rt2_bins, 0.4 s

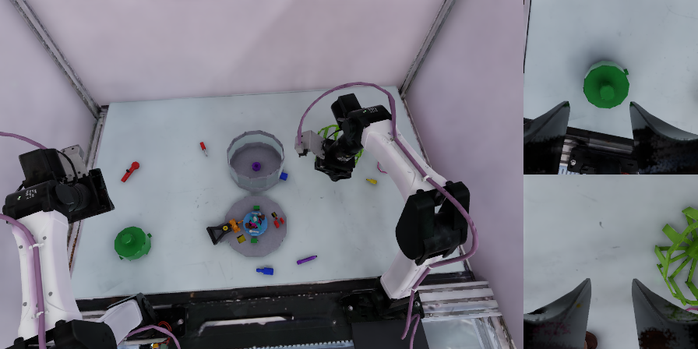R 342 -214 145, 9 32 -94, 98 -18 4, 35. L 248 390 212, 49 12 -86, 25 -97 1, 55. Camera -91 5 923, 49 -2 -87, -7 -100 -1

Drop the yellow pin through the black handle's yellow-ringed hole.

0 138 94 119 131 128 110 150 128 128 128 128 128 128 86
